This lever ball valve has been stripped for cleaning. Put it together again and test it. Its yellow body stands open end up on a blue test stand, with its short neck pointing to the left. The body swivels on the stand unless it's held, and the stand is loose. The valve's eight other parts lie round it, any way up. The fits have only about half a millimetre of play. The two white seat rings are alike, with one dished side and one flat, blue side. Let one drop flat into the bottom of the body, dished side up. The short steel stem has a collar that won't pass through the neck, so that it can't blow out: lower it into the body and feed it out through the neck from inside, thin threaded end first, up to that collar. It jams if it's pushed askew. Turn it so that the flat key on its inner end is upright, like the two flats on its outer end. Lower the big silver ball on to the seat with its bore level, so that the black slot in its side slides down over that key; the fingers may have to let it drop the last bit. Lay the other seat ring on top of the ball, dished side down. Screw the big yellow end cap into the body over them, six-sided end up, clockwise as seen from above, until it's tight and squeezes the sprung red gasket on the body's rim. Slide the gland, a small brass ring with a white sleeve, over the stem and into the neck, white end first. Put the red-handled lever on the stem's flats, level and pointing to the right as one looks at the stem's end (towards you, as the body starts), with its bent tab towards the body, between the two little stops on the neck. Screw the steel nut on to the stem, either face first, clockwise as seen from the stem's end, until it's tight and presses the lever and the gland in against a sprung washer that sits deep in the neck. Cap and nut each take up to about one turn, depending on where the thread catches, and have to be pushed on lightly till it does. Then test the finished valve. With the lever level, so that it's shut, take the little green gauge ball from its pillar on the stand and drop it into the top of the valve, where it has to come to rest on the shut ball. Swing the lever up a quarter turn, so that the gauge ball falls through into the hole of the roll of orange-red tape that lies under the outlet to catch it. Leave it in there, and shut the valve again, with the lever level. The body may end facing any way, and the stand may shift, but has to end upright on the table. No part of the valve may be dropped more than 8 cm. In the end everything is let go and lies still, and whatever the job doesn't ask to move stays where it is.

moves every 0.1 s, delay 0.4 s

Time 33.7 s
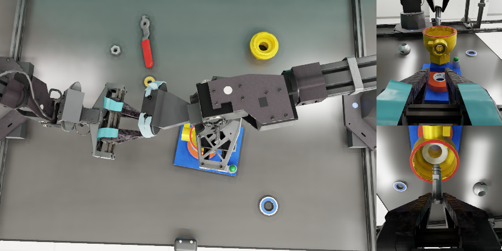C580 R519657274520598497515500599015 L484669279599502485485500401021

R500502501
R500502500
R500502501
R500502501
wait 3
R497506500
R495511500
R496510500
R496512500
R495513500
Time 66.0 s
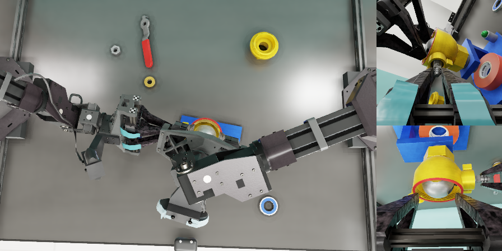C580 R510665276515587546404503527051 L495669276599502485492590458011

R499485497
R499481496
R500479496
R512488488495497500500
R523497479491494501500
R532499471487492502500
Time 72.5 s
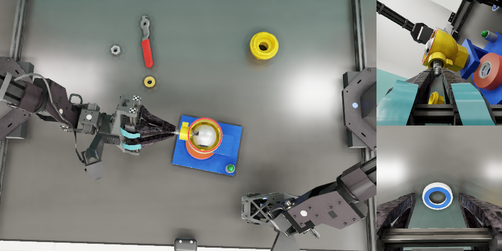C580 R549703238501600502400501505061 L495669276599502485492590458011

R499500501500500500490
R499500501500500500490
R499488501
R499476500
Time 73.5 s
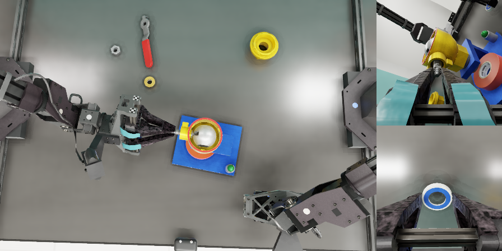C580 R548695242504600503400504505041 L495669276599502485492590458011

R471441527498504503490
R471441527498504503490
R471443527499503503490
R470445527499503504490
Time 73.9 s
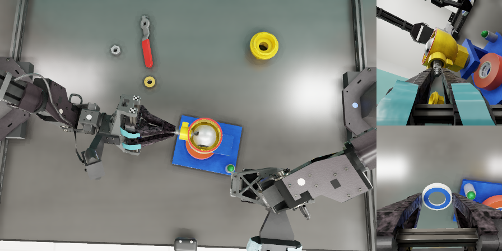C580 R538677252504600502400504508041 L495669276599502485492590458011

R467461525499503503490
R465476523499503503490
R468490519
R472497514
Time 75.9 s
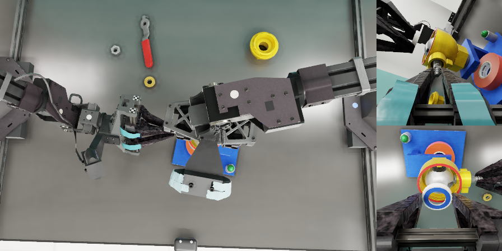C580 R510659275502600501401502517041 L495669276599502485492590458011

R498496499
R499498499
hold
hold
hold
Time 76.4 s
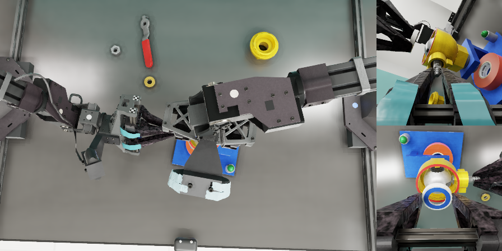C580 R509658275501600500401500517041 L495669276599502485492590458011

R500504499
R500509498
R500509498
R502513499
R503514499
R503516499
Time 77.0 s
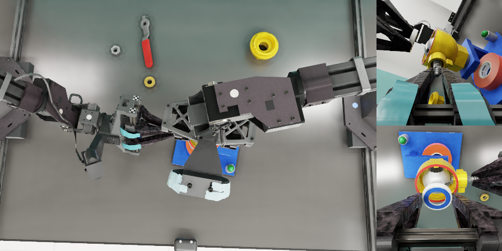C580 R509658275499600500401499517041 L495669276599502485492590458011

R503516499
R503516499
R503516499
R504513499
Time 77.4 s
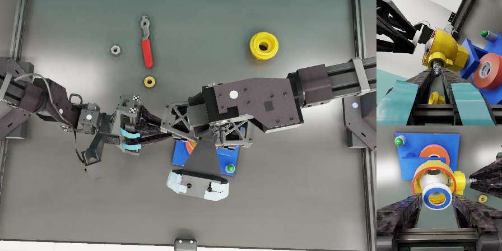C580 R508660275498600500401498517041 L495669276599502485492590458011

R504510499
R504508499
R504507499
R504507499
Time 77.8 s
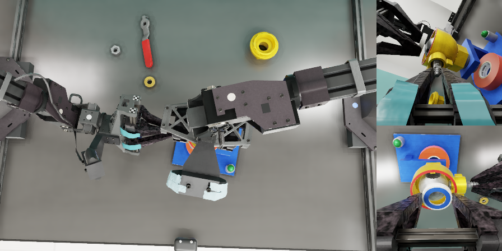C580 R508663275498600500401498517041 L495669276599502485492590458011

R504507499
R502506499
R502504500
R501503499
hold
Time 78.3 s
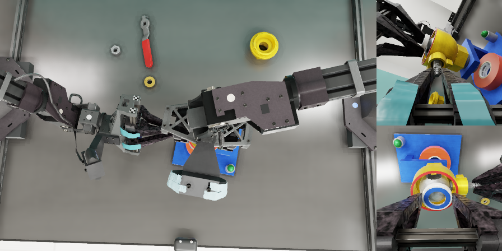C580 R509664275499600500401499517041 L495669276599502485492590458011

hold
hold
R500501500499500501514
R500500500499500501512
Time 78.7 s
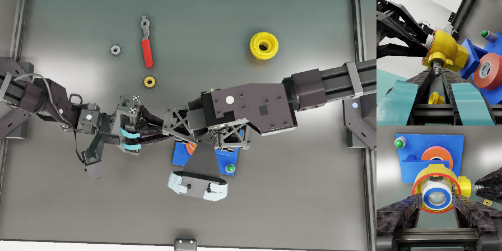C580 R509665274500600500401500517041 L495669276599502485492590458011

R500499501500500500509
R500497501
R499497501
R499497501
R499492501
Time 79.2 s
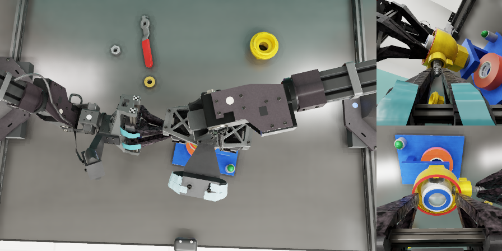C580 R509666274500600500401500517052 L495669276599502485492590458011

R499487501
R498484501
R498483501
R498482501
R498480500
R507484512499506502500
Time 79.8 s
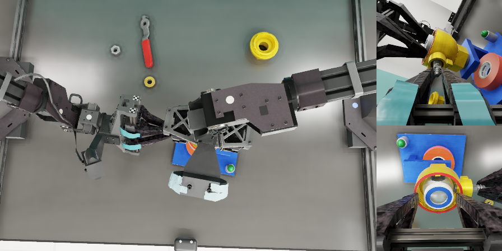C580 R510664274501600500401501517052 L495669276599502485492590458011

R517489524499511502500
R521491531499514502500
R523497534500516501500
R525502534500516501500
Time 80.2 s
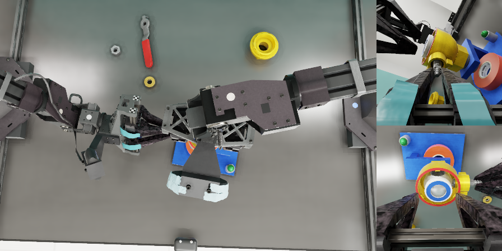C580 R510660275502600500402502518052 L495669276599502485492590458011

R524504532500515501500
R523508532500514501500
R523513532500515501500
R523514532500515501500
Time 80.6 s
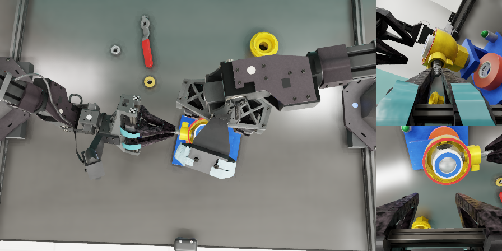C580 R518659285502600500406502535052 L495669276599502485492590458011

R524516532500515501500
R525518532500515500500
R523518531500514500500
R524519531500515500474
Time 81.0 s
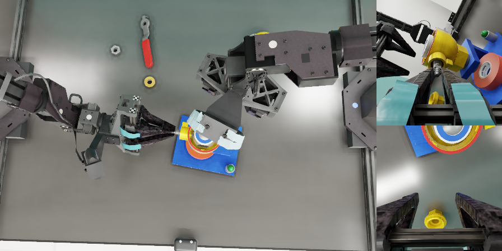C580 R526663295501600500413501550052 L495669276599502485492590458011

R524519532500515500474
R524519531500515500485
R524519531500515500500
R524520531500515500500
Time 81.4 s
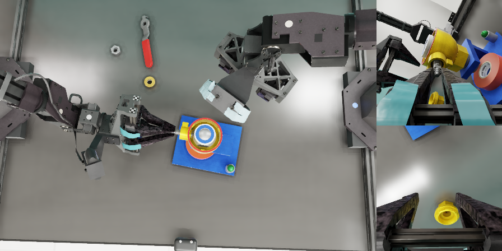C580 R534669305501600499423502564042 L495669276599502485492590458011

R523519529500514500500
R517513520500510500500
R514510516500508500500
R513510514500507500500
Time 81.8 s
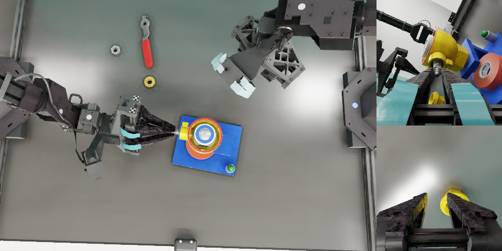C580 R541676316502600499435502576027 L495669276599502485492590458011

R513510515500508500500
R512509513500507500500
R510508510500506500500
R509507508500505500500
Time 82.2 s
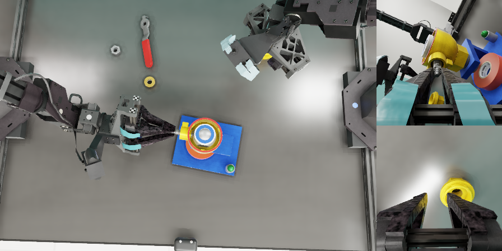C580 R546680322501600499443502582027 L495669276599502485492590458011

R508506508500504499500
R508506508500504499500
R508506508500504499500
R508507507500504499500
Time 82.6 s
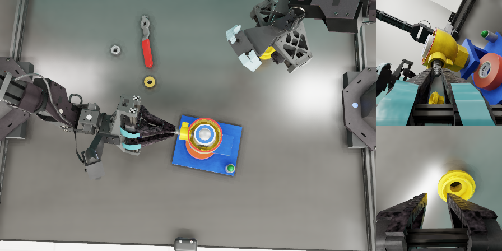C580 R549682325501600499448501586027 L495669276599502485492590458011

R507506504499503499500
R506506502
R504505501
R504504500
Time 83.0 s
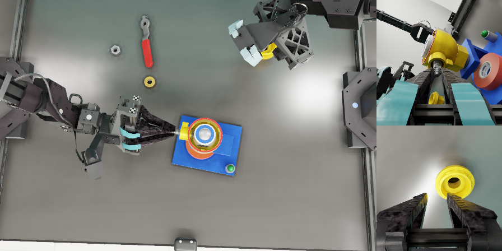C580 R550683328501600499451501587027 L495669276599502485492590458011

R504504501
R504504501
R503503501
R502503500
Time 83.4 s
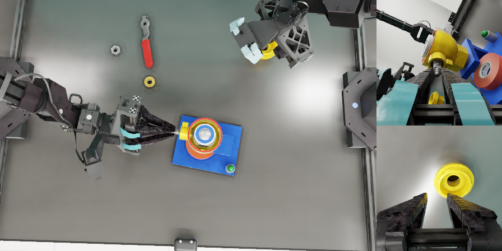C580 R551683328501600499452501588027 L495669276599502485492590458011

R501502499
hold
hold
R499510500501503500500
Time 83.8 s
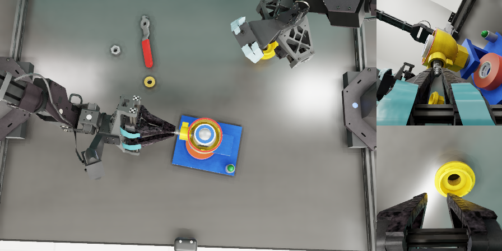C580 R552684328501600499453502588027 L495669276599502485492590458011

R498517501501506500500
R498515501501506500500
R498514500501504500500
R498512500501503500500
R499512500501503500500
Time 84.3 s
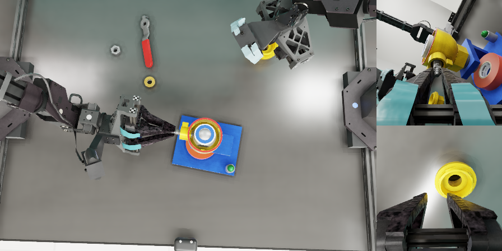C580 R552686328501600499456501590027 L495669276599502485492590458011

R499509499
R499508499
R500508499
R500509499
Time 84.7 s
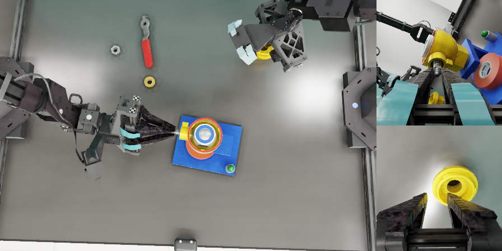C580 R551691329501600500460501592027 L495669276599502485492590458011

R499508499
R500507499
R500504499
R500501499
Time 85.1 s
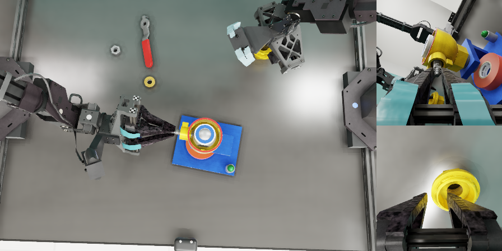C580 R551694329501600500461501592027 L495669276599502485492590458011

hold
hold
hold
hold
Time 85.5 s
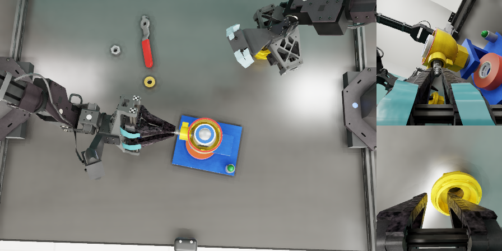C580 R551696329501600500461501592027 L495669276599502485492590458011

hold
hold
hold
hold
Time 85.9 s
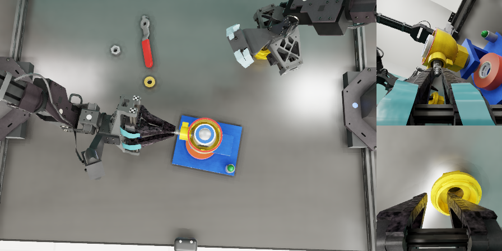C580 R551696329501600500461500592027 L495669276599502485492590458011

hold
R499500499
R499500498
R499500498
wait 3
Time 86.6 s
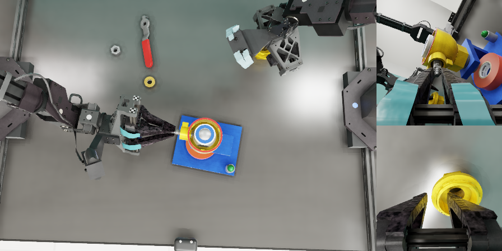C580 R551696329501600500461500592027 L495669276599502485492590458011

hold
R499500500500501500478 L500501500500500500514
R499500500500500500478 L500500499500500500510
R500500500500500500488 L500500500500500500507
R500500500500500500492
R500500500500500500492
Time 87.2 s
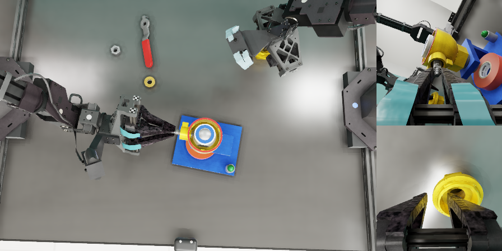C580 R551696328501600500461500592017 L495669276599502485492590458012

R500500500500500500492
R500488500 L495499501
R500476500 L489499501
R491466493494502503490 L486498501
R480459488489505507490 L485496501
R482468489490505507490 L490493501
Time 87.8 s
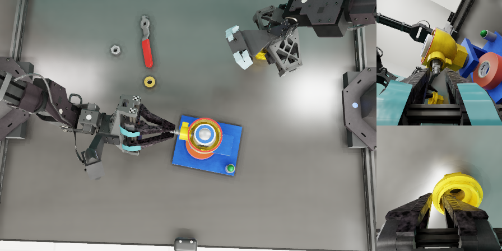C580 R551695328502600500461501592014 L494670276599503485491590458020

R480466488488506508490 L488484506507499498500
R478462486485507509490 L484477511515498497500
R475456483483508511490 L485471514519497497500
R474454482482509511490 L489471514520497497500
